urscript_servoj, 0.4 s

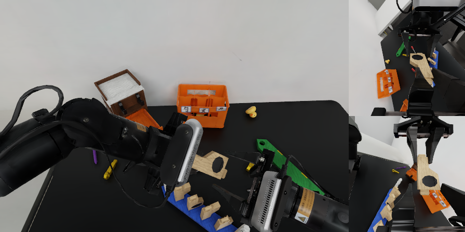R joints 47 63 -12 -14 -37 -22, 192 -51 254, 54 81 -21, 78 -39 49, 66. L joints -37 74 -59 -39 49 104, 198 14 294, 12 -68 -73, -78 39 -49, 28. Camera 27 36 628, 65 3 -76, -1 -100 -4
servoj([0.8216, 1.0959, -0.2060, -0.2526, -0.6484, -0.3888]) # right
rq_move(87) # right
servoj([-0.6457, 1.2980, -1.0232, -0.6777, 0.8565, 1.8097]) # left
rq_move(183) # left

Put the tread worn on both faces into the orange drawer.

servoj([0.8309, 1.0792, -0.2470, -0.2516, -0.6283, -0.3822]) # right
rq_move(86) # right
rq_move(197) # left
